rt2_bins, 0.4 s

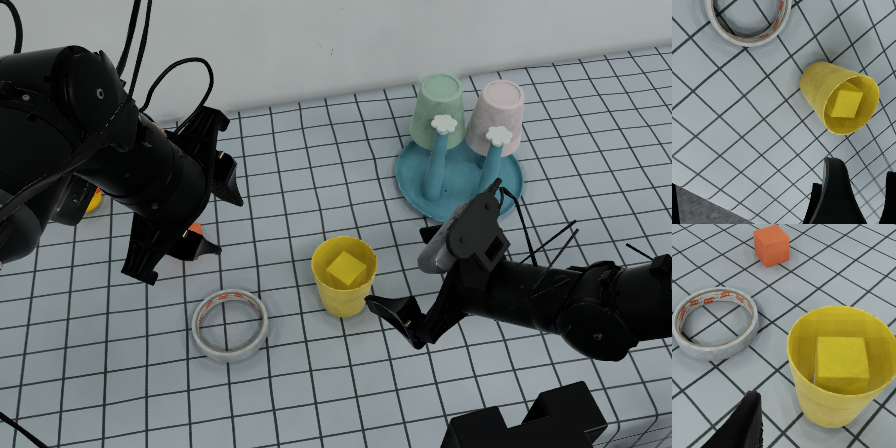R 277 -71 136, 68 55 -49, 63 -78 -1, 99. L 295 109 260, 22 -35 -91, 71 -58 40, 40. Camera -75 100 730, 58 -16 -80, -26 -97 0

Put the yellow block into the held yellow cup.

1 128 128 128 128 128 128 1 128 128 128 128 128 128 152
